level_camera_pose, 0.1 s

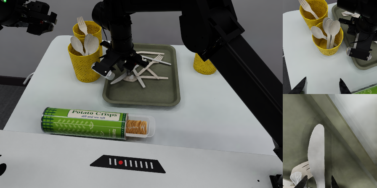R -34 482 547, 6 100 7, -78 0 63, 26. L -205 262 438, 25 73 63, 93 0 -37, 35. Camera 507, 2 73 68, 100 -3 0
R492620387506600507422500563026 L449565360525573563593500463035

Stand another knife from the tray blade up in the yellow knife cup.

R492622387507599508423500563026 L449565360525573563593500463036
